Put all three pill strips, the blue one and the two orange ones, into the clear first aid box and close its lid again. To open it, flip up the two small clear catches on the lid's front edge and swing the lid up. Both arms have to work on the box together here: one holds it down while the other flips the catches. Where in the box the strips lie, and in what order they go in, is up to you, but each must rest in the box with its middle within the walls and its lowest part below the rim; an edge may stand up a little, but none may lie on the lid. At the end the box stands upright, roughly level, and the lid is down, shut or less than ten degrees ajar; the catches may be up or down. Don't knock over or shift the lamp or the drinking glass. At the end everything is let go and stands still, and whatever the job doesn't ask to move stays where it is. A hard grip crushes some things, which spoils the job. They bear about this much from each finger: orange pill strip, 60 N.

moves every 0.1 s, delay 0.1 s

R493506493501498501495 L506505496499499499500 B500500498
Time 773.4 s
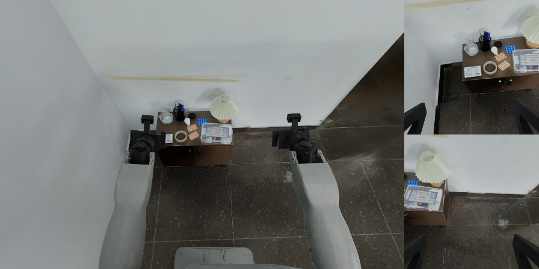C559 R587680362508563578599488499089e577649211 L444682363493563577599514498089e452649212 E500560

R484515484501495502495 L515510492497499498500
R478522476502493502488 L523514487495498498500
R474528470501492503492 L528516485494498497500
R476527471501492503500 L529515486495498497500
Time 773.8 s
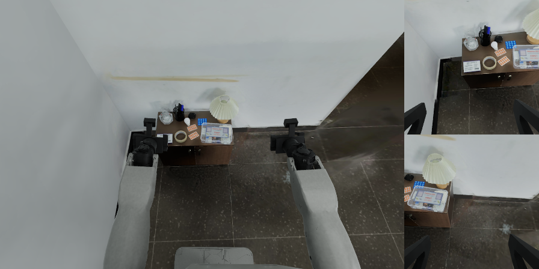C559 R582684358503559580599490504078e578648206 L447686360491566574599513500089e455649210 E500560

R478526473501492502491 L527515486496498497500
R478525473502492502491 L527516485495497497500
R477526472502492503495 L528517484494497497500
R476527471501492503492 L530517484494497497500e517499493
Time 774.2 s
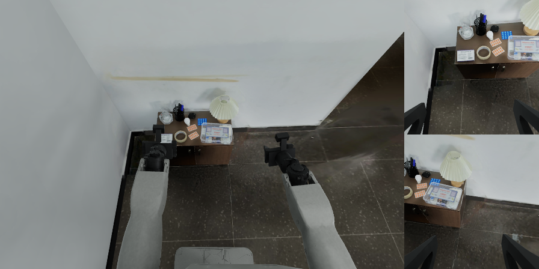C559 R573692350492556583599493515066e579647197 L455692354490571570599510504089e463649207 E500560

R476528470501492502491 L530517485495498497500e514499493
R476526471501492502494 L529517485495498497500
R477526471501492503491 L524518484494497498500
R478527471501492503491 L530517483494497497500e515498494
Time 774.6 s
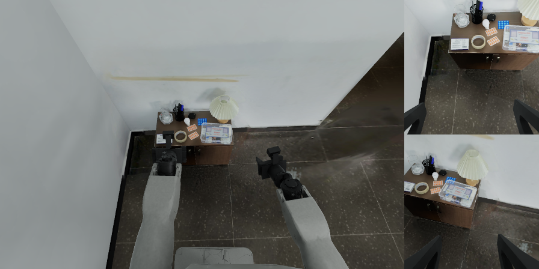C559 R564700341481552583597495525055e580646190 L464697348488575565599508508089e469648204 E500560

R478526471502492502495 L531516484495498496500e510498494
R476526470502492502492 L530517484495499496500
R476526471501492502491 L522518484494497498500
R477526471501492502495 L527518484494497497500
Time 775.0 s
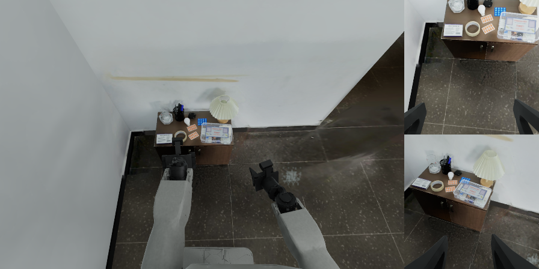C559 R555708332471548583594497534042e582645185 L473704342488580559599506512089e474648202 E500560

R486517481500495501491e501498493 L523510491496499497500e498500499
R495509489499498501491e501499496 L513504497e482503501
R489512486501496501495 L510507495498500499500
R489510488501496501500e501499496 L498506497499498502500e491501501
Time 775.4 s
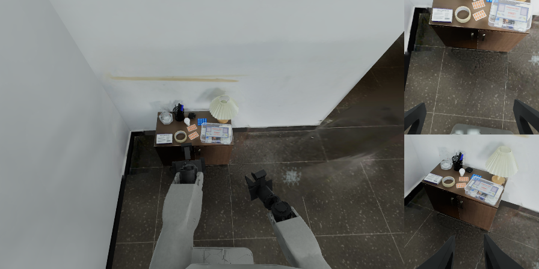C559 R550714326465546582592498540030e582644183 L482708337490584554599503513089e476647200 E500560

R486518480500495501500 L517509492497499498500e498500500
R488512485500497501500e500499495 L519506495498501497500e494501501
R492509488e500499496 L506503498e490501503
R489512484500496501500 L509506495498499500500
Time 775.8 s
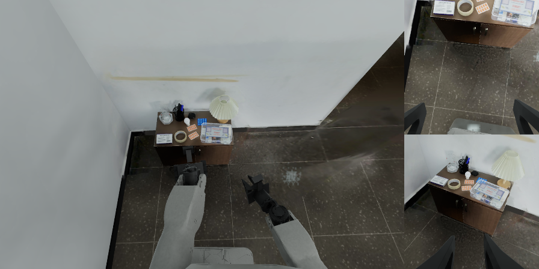C559 R546717323461544581590498544030e582644183 L485711334490586551599502516089e474647200 E500560

R490510487500496501491e500499497 L507505497e493501503
R487517481500495502491 L518509493497499498500e498501502
R489512485500496501495e499499497 L517506496498500497500e493501503
R491509489e499499497 L504503500e489502504
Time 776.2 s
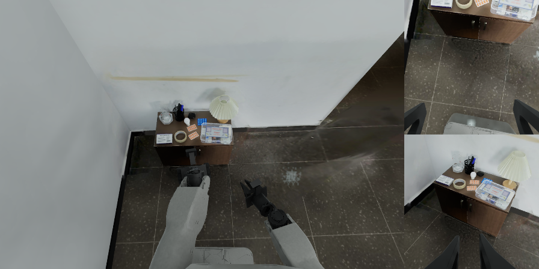C559 R543720319457542580588499548020e582644182 L489714331490587548598502517089e472648200 E500560

R487511485500496501500 L509506497499499499500
R488509487501497502500e499499498 L508504498e495501504
R484516480501495502500 L518509492497499499500
R489512485500496501491e499500498 L516506495e497501504
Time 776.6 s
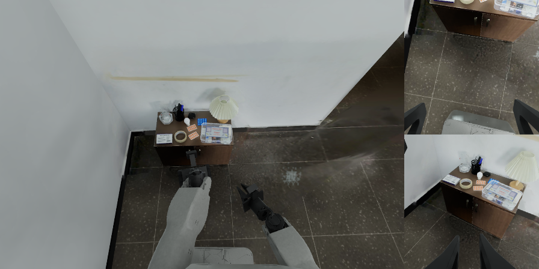C559 R539723316453540579586499551020e582644182 L490716329489588546598502520089e469648201 E500560

R493509490499498500491e499500498 L507503499e490501505
R489511486500497501495 L513505497498499498500
R489509487501497501500e498500499 L507504498e497501504
R493508490e499500499 L507502499e491501505
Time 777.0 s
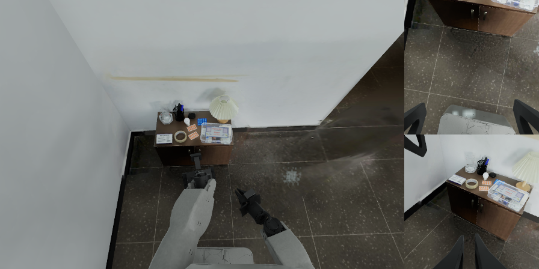C559 R536727312450538578584499555011e582644182 L493718327489590543598502521089e468648202 E500560

R487511485500496502500 L516506495499500498500
R488510486500496502500e498500500 L507505498e498501504
R492509489e498500499 L504503499e493501505
R488510487501497501500 L512506496498499499500
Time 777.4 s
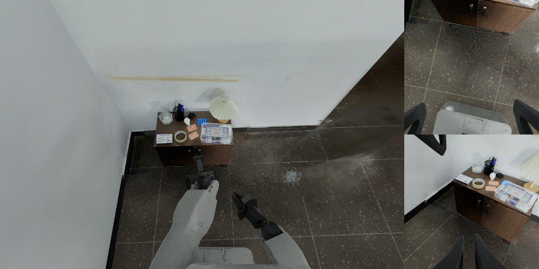C559 R533730308446537576581500558011e582644183 L497720324490591541597501523089e467648202 E500560

R489509488501497501495e497500500 L510505497e500500505
R487514484500496501495 L513507495497499499500
R488509487500496501500e497500500 L512504498e501500504
R485510485500496502500 L512504497499499499500
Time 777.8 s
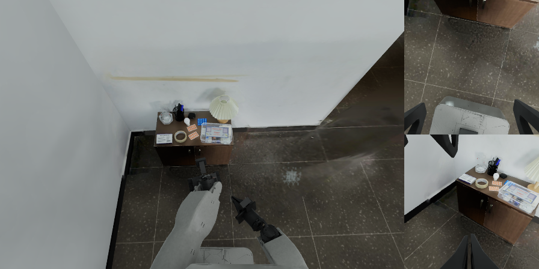C559 R531733305443536574579499561003e581644183 L500723322489592538597501524089e466648203 E500560

R489506490e497501500 L510502499e498500504
R488508489500497501500 L511504497499499499500
R490505491e497501501 L510503498e498500504
R491507490501497501500 L507503499499500499500
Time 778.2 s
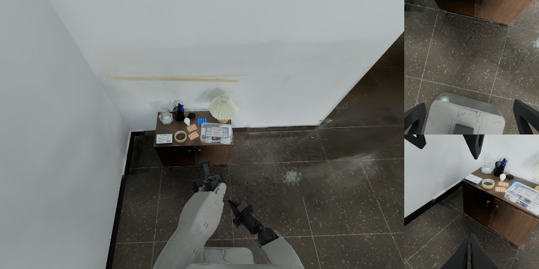C559 R528736302440534573577499564003e581645184 L504724320490593536597501526089e467648204 E500560

R492505492e497500500 L505501501e495501505
R491507491 L507503499
R491504493 L506502500
R492502494500499501496e498500499 L503501501e499500503
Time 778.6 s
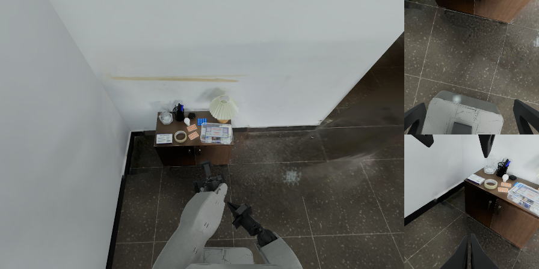C559 R527738301439533572576499565003e580645185 L505725319491593535597500526089e466649205 E500560

R492503493500498501500 L505501500499500499500
R493504492 L506502499
R494504493e498500500 L506501500e500500503
R494504492500498501500 L506501500499500499500
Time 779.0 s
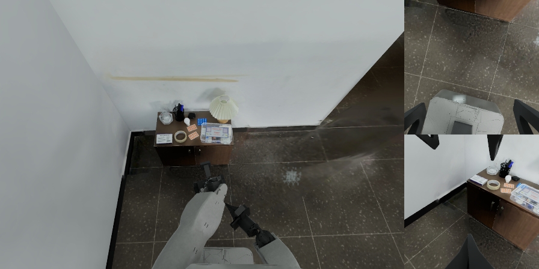C559 R525738300438533571575499566000e580645185 L505726319490593534596500526089e466649205 E500560

R494503493e498500500 L506500501e499500504
R494504493 L505501500
R495502494e497500499 L504500501e498500503
R493504493500498501500 L505502500e504500501
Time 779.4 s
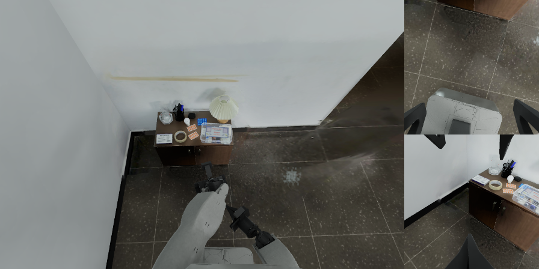C559 R524739299437532570574499567000e579645186 L507727318491594533596500527089e466649206 E500560

R493503494e497500500 L504502501e499500504
R493504493 L505502500499499500500
R493502494 L506500500
R494502494 L505499502
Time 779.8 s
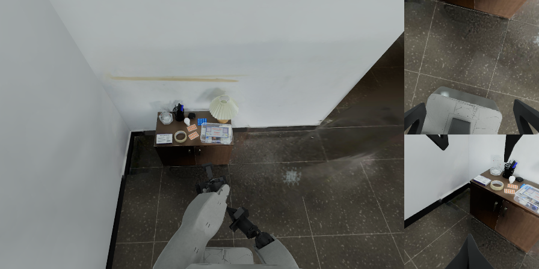C559 R523740298436531570573499568000e579645186 L507728317490594532596501527089e465649206 E500560

R495501495 L504499502
R496501495 L504499502
R496501496 L504499502
R496500497 L504499502
R497500497 L504499502
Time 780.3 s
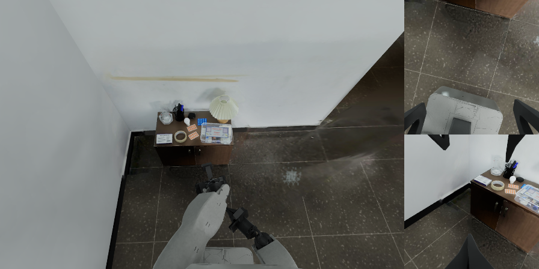C559 R523740297436531570573499568000e578645186 L507728317490594532596501528089e466649206 E500560

R499500498 L502499501
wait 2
B505502498
B510503497
B514505496
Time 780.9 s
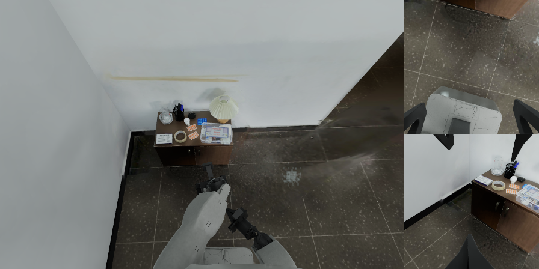C559 R522740297435531570573499568000e578645186 L507727318490594532596501528089e466649207 E500560

B518507495
B519508495
B519508495
B520508495
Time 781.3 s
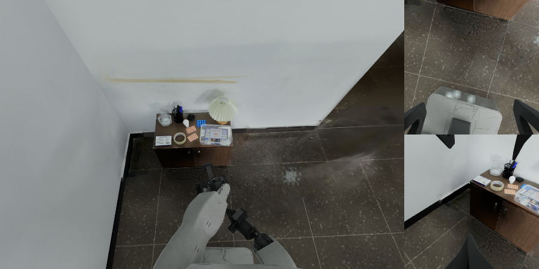C560 R523743295434531568572500569000e581648185 L508730316490594532596501529089e468651204 E500560

B520508494
B520508494
B520508495
B519508495
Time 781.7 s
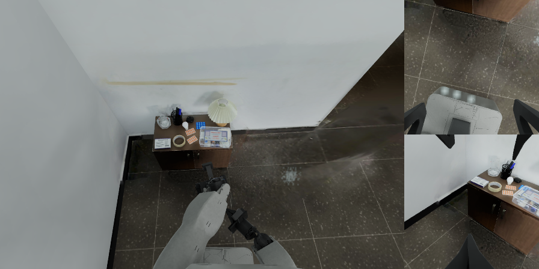C559 R523741300434531569572500569000e581645190 L508728321490594532596501529089e468649209 E500560

B519508495
B519508494
B519508494
B520508495
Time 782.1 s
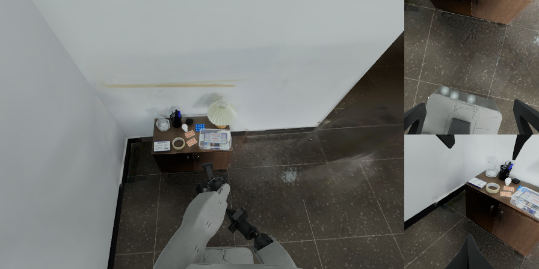C560 R520745295435531569573500569000e578649184 L505731316490594532596501529089e465653204 E500560

B520508495
B520508495
B520508495
B519508495
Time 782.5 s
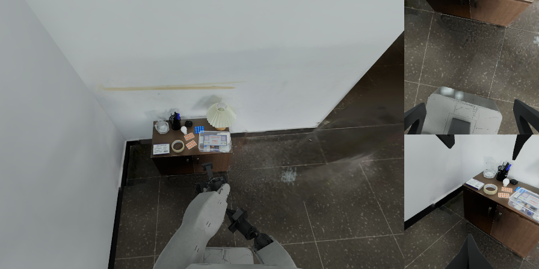C560 R520742292436531570574500568000e575647181 L505729314490594532596501527089e463650203 E500560

B519508495
B519508494
B519509494
B520509494
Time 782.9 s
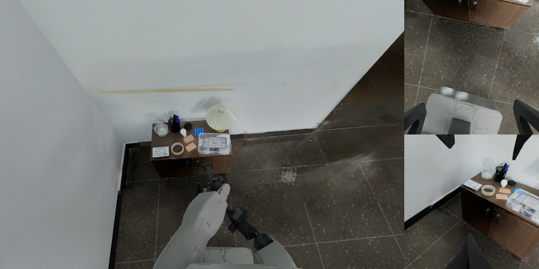C559 R522742297435531569573500568000e578647186 L507729318490594532596501528089e466650206 E500560

B520509495
B520508495
B520508495
B519508495
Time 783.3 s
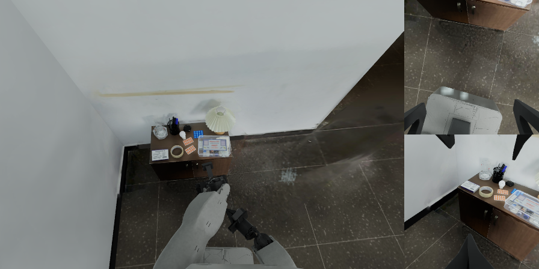C560 R518745293435531569573500568000e574649182 L503731314490594532596501528089e462653203 E500560

B519508495
B519508495
B519508494
B520508494
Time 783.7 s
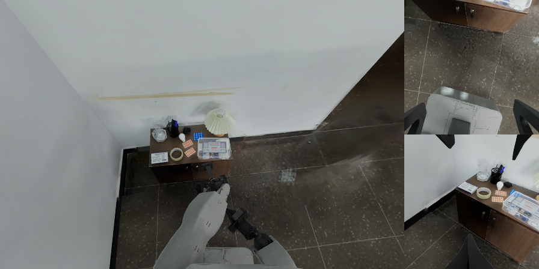C560 R521743295435531569573500568000e577648184 L506730316490594532596501528089e465651205 E500560

B520508494
B520508495
B520509495
B519509495
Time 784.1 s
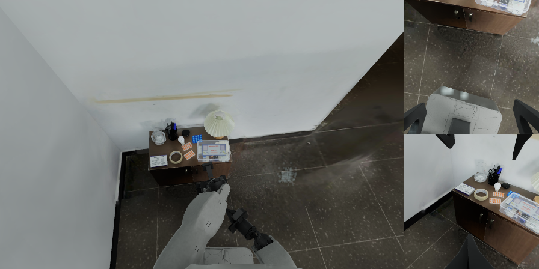C560 R524742295435531569573500569000e581647185 L509729316490594532596501529089e468650205 E500560

B519509495
B519508495
B519508495
B519508494
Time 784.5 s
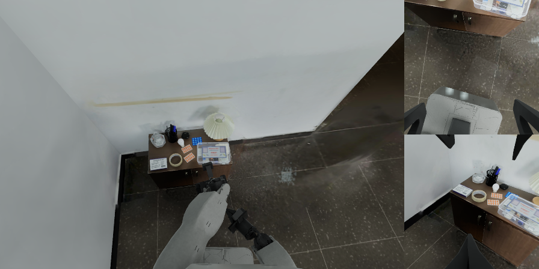C560 R519744299435531569573500569000e575648188 L504731320490594532596501528089e463652208 E500560

B520508494
B520508495
B520508495
B520508495
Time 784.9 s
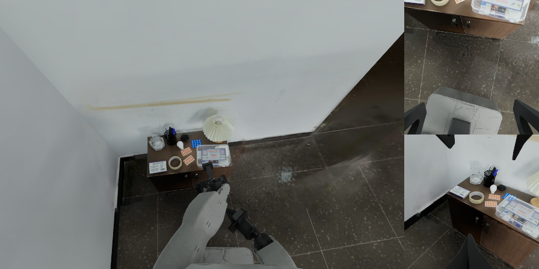C559 R522741297435531569573500569000e578646186 L507728318490594532596501528089e466649206 E500560

B519508495
B519509495
B519509494
B519509494
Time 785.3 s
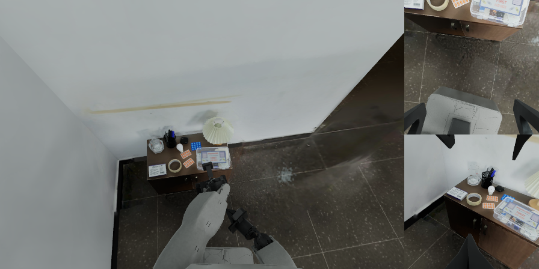C560 R521743292436531570573500568000e577648181 L506730313490594532596501527089e464651202 E500560

B519508494
B519508495
B519508495
B520508495
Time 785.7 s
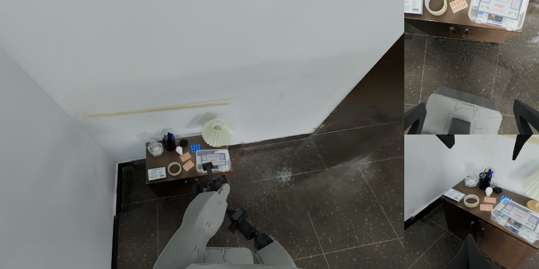C559 R523741299435531569572500569000e580646188 L508728320490594532596501529089e468649208 E500560

B520508495
B520508495
B520509495
B519509495
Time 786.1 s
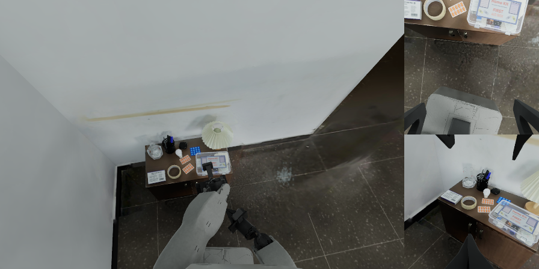C559 R524741296435531569573500568000e580646185 L509728317490594532596501528089e468650206 E500560

B519509494
B519508494
B519508494
B519508495
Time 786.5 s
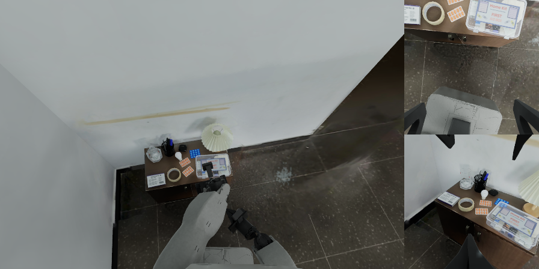C559 R521742297435531569573500568000e577646186 L506728318490594532596501528089e465650207 E500560

B519508495
B519508495
B519509495
B520509495
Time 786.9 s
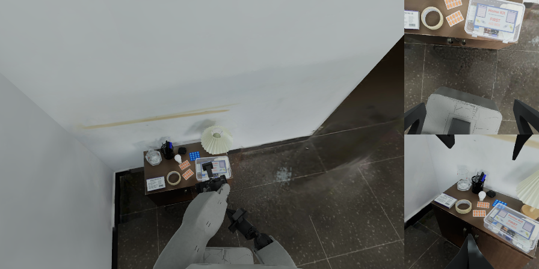C559 R524741296436531570573500568000e579645185 L509727318490594532596501527089e467649206 E500560

B520509495
B520508494
B519508494
B519508495
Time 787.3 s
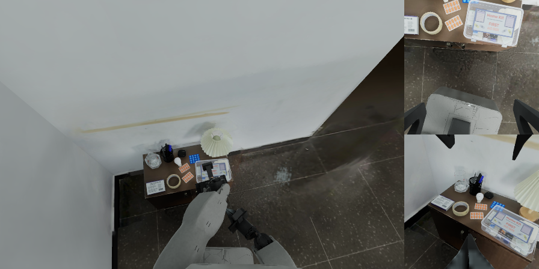C559 R525742298435531570573500568000e581646187 L510728319490594532596501527089e469650208 E500560

B519508495
B519509495
B519509495
B519509494
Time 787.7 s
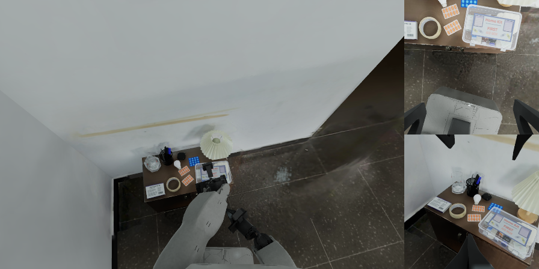C559 R527739294434531569572500569000e584644184 L512726315490594532596501529089e472647203 E500560

B519508494
B519508495
B520508495
B520508495
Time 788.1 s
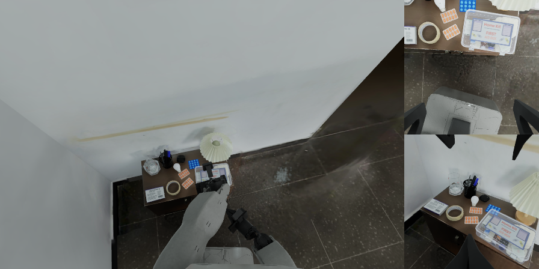C560 R517745291435531569573500568000e573650180 L502732312490594532596501528089e461653201 E500560

B520509494
B519509494
B519509495
B519508495
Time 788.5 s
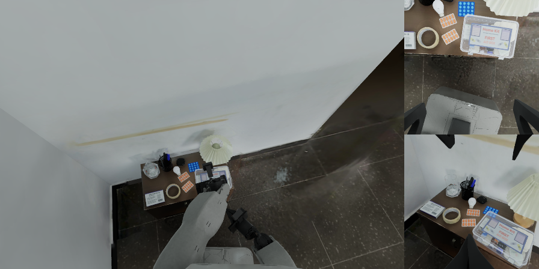C559 R521741297435531569573500568000e577646186 L506728318490594532596501528089e465649207 E500560

B519508495
B519508495
B519508495
B519509494
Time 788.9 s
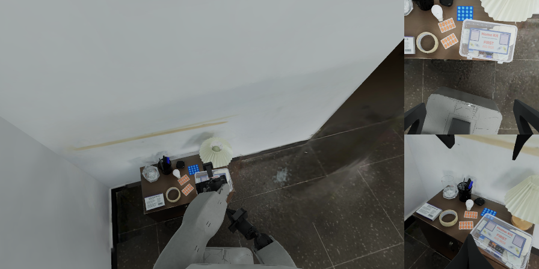C559 R522741296435531569573500568000e578646186 L507728318490594532596501528089e466649206 E500560

B519509494
B519509495
B519509495
B519508495
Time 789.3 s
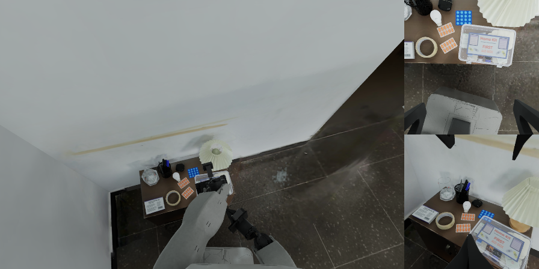C560 R525743296435531569572500569000e582647186 L510729317490594532596501529089e470651205 E500560

B519508495
B519508495
B519508494
B519509494
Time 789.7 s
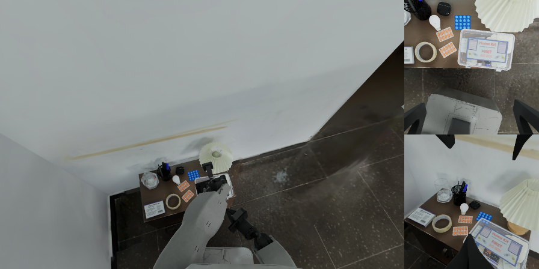C560 R527743291434531568572500570000e585648182 L512730312489594532596501529089e473652200 E500560

B519509494
B520509495
B520508495
B520508495
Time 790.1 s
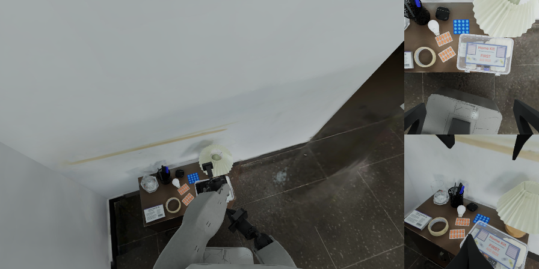C560 R519747298435531569573500568000e576652187 L504734319490594532596501528089e463655208 E500560

B519508495
B519509495
B519509495
B519509494
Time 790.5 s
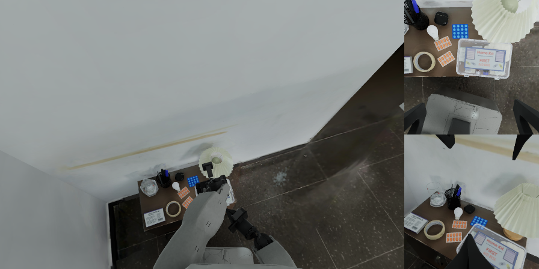C559 R521741297435531569573500568000e578646186 L506728318490594532596501528089e465649206 E500560

B519509494
B514507496
B510505498
B505503499
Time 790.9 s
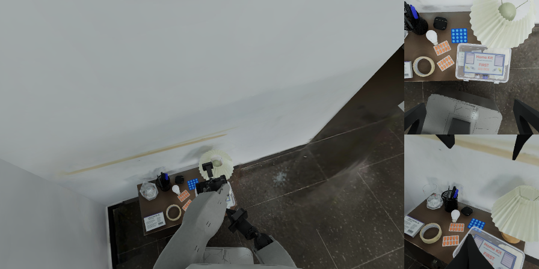C560 R522743293435531569573500569000e579648183 L507730314490594532596501528089e467651202 E500560

hold
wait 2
R500507500e500507501 L500507500e499507500
R500514500e500514501 L500515500e499514500
R500521500e500520501 L500520500e499520500
